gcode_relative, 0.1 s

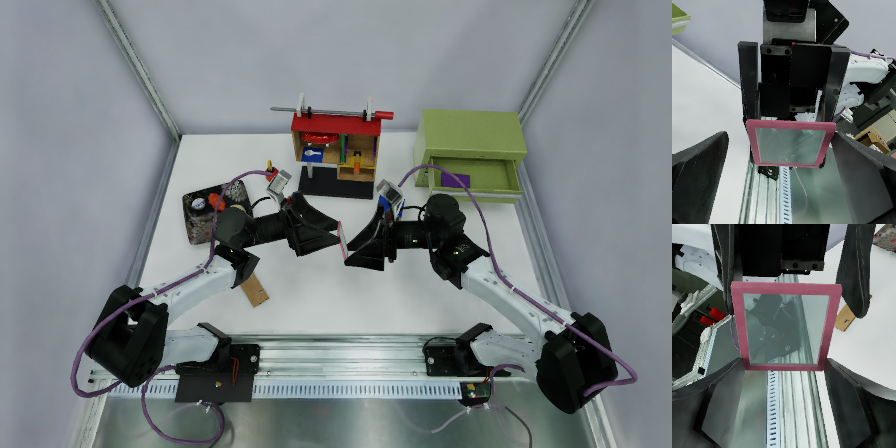R 169 -19 270, 1 100 -6, 79 -4 -61, 68. L 203 19 299, 14 -97 21, -75 3 66, 87. Camera -174 2 951, 51 1 -86, 1 -100 -1

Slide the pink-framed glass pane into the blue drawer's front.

T1 G91 G1 X0.7 Y-0.5 Z-0.2 A0.0 B0.0 C-0.2 S26.8
T2 G91 G1 X-0.3 Y-0.5 Z0.8 A0.0 B0.0 C0.0 S45.4
